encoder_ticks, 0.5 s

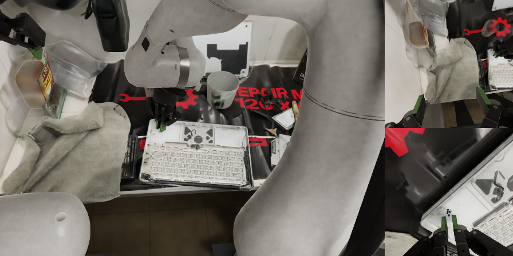R joints 16 19 7 -135 14 149 57, 441 -2 34, -13 13 -98, -71 -70 0, 12. L joints 4 -62 5 -162 1 125 10, 345 269 371, 43 -1 -90, -2 -100 0, 87. Camera -125 -5 694, 64 -11 -76, -10 -99 6
2232,2262,2130,513,2206,3744,2700,12,2097,1346,2110,209,2065,3473,2160,87

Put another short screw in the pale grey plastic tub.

2232,2270,2131,514,2207,3750,2699,13,2097,1346,2110,209,2065,3473,2160,87
